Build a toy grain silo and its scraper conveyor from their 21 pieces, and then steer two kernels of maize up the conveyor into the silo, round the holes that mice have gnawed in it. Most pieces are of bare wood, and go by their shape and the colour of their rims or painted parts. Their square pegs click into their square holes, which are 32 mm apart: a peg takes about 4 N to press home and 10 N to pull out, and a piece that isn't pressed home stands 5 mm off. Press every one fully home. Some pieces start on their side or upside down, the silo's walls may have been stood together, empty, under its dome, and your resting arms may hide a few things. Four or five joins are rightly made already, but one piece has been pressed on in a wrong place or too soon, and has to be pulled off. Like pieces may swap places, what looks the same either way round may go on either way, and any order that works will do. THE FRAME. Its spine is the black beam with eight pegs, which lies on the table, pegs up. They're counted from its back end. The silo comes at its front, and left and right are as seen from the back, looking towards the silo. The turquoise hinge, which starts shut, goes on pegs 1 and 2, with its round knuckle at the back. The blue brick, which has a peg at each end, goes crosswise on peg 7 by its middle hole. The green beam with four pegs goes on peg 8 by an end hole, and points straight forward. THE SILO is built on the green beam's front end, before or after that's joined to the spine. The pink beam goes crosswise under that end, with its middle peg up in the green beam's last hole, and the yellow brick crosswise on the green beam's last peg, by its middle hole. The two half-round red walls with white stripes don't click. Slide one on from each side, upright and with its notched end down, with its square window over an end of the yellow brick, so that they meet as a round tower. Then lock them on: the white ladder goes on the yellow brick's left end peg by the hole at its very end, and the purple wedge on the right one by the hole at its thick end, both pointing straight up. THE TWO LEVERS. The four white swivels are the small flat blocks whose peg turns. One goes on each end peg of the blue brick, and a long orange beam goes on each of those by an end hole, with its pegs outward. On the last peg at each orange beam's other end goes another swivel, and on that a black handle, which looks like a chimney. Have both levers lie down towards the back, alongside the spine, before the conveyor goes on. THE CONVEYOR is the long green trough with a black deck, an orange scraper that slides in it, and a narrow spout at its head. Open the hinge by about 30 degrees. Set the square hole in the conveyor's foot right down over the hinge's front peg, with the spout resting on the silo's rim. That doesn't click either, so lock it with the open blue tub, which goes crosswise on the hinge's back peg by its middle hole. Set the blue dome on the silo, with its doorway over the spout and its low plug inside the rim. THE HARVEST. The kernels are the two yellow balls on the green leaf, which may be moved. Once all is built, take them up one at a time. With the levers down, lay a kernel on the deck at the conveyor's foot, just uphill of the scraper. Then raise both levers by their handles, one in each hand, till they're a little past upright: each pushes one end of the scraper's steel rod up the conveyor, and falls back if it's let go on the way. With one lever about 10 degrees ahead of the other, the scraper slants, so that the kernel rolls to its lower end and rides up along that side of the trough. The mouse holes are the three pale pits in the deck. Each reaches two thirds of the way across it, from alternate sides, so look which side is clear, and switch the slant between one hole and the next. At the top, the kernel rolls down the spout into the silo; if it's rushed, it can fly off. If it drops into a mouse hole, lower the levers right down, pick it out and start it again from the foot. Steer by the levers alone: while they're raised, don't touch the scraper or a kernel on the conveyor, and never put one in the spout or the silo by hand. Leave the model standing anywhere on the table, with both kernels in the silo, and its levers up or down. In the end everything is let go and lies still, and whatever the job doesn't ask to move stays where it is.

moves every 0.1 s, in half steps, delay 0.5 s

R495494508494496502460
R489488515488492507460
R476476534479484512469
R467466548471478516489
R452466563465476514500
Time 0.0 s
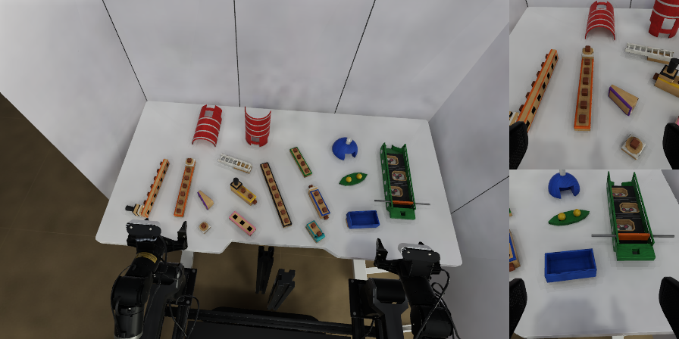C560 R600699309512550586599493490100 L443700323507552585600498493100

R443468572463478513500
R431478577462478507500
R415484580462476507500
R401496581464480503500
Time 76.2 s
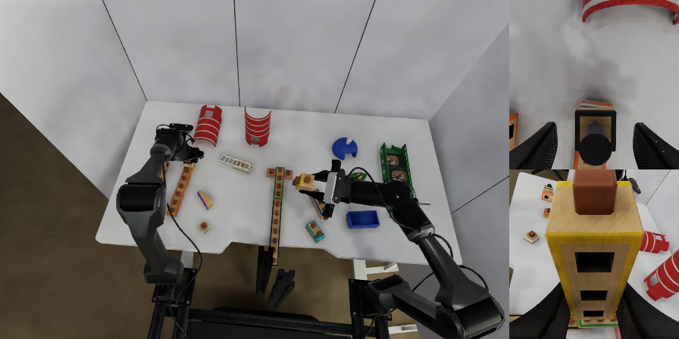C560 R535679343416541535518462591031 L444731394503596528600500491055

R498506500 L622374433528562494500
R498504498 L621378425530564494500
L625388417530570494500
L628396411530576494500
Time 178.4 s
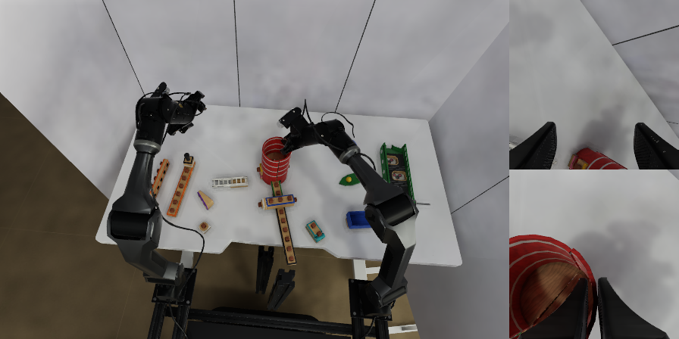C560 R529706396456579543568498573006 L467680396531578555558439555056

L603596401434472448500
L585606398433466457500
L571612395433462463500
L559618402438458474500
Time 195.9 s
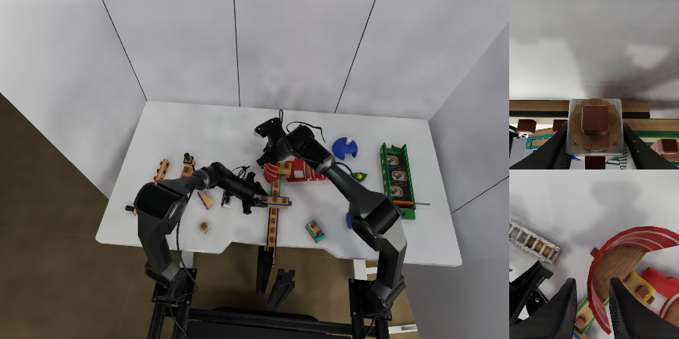C560 R518698379473588540581498559023 L514738356570571494508500600031

R595602545543548511500
R562616524531528520500
R535628508520512525500
R513608507510502521500
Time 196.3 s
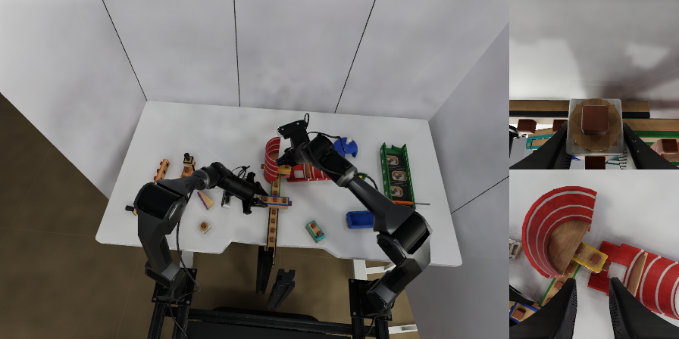C560 R539701379493583556595488529023 L514738356570571494508500600031

R499590510501498518500
R495554510499498508500
R496530506
R500514504
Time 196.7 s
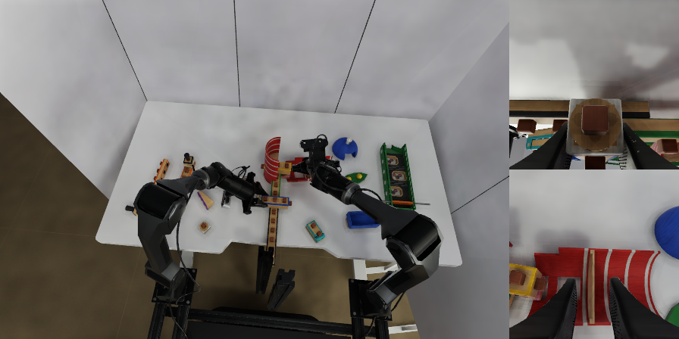C560 R553722383501570571600493506023 L514738356570571494508500600031

R502510502
R504512502
R504510502
R502508502
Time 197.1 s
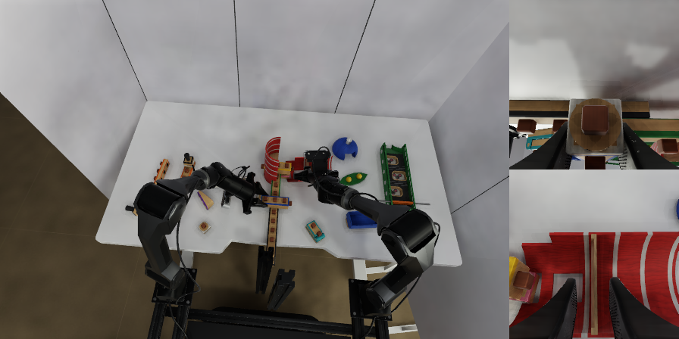C560 R552730384495570572600499507023 L514738356570571494508500600031

R502504500
hold
hold
hold
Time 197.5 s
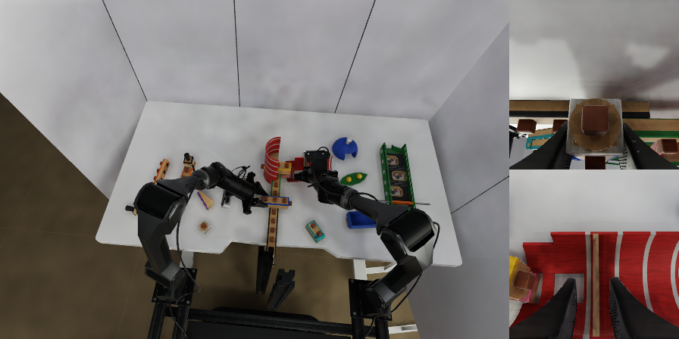C560 R553731384496570571600499507023 L514738356570571494508500600031

R501512514
R502524526
R500530534
R497528536
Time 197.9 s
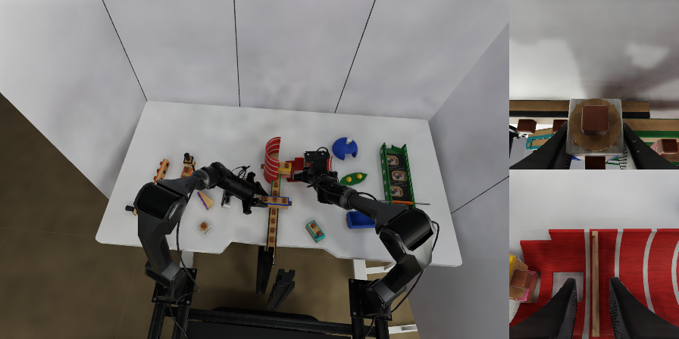C560 R553731384496570571600498507023 L514738356570571494508500600031

R494520530
R494514526502500502500
R495506516
R497500510
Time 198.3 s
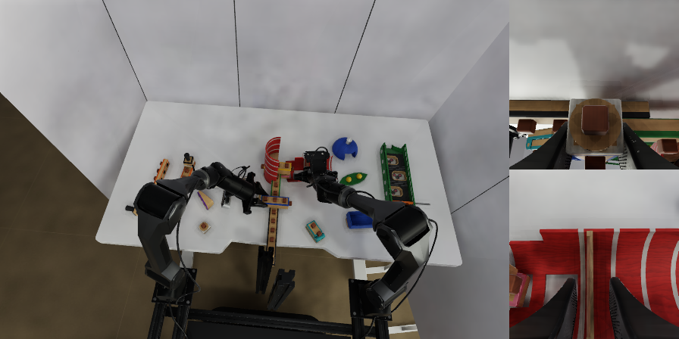C560 R554735386498571570600497506023 L514738356570571494508500600031

R496496506
R496494504
R496494504
R496496504
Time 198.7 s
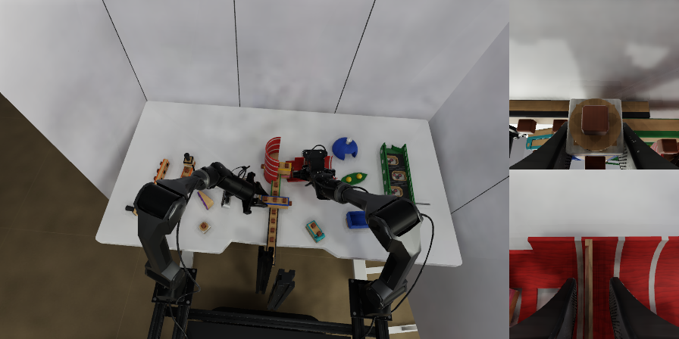C560 R553739390497571571600497506023 L514738356570571494508500600031

R496496502502500502476
R498498502500500500476
R498500500500500500489
R498500500500500500495
R500500500500500500495
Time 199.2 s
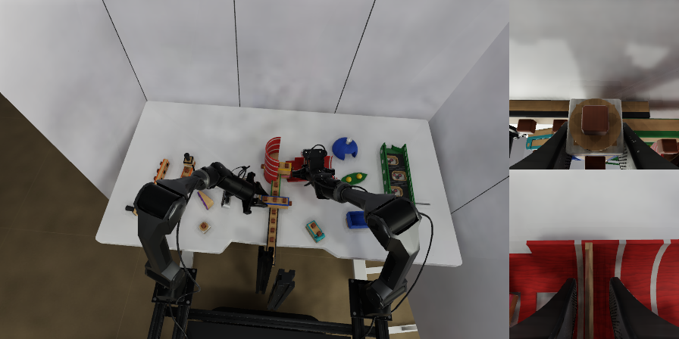C560 R553739391497570571600497506023 L514738356570571494508500600031

R500500500500500500495
R512492499
R526486498
R534464498
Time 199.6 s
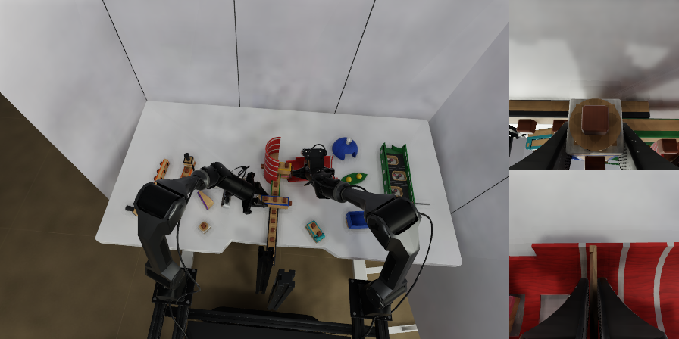C560 R553739391497570571600498506005 L514738356570571495508500600031

R540442493
R533436492
R526442492
R516462495
R510474497
R506484500
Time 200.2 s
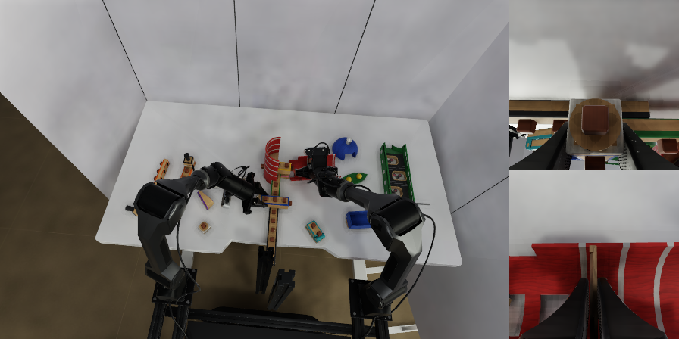C560 R557735391497570571600497506005 L514738356570571495508500600031

R506486502
R506486502
R504486502
R504488502
